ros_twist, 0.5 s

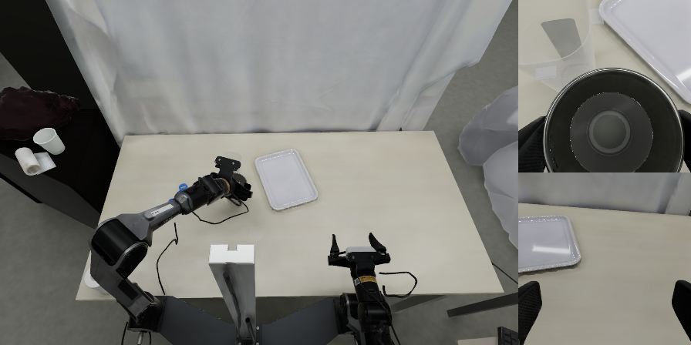R 177 -299 178, 95 0 -30, 2 -100 8, 99. L 368 61 157, 54 -20 -82, -34 -94 0, 87. Camera -119 -32 990, 54 1 -84, 1 -100 0

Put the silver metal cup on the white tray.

right_twist: {linear: {x: 0.000, y: 0.000, z: 0.000}, angular: {x: 0.00, y: 0.00, z: 0.00}}
right_gripper: {position: 0.099}
left_twist: {linear: {x: 0.018, y: -0.104, z: 0.029}, angular: {x: 0.00, y: 0.00, z: -0.06}}
left_gripper: {position: 0.077}
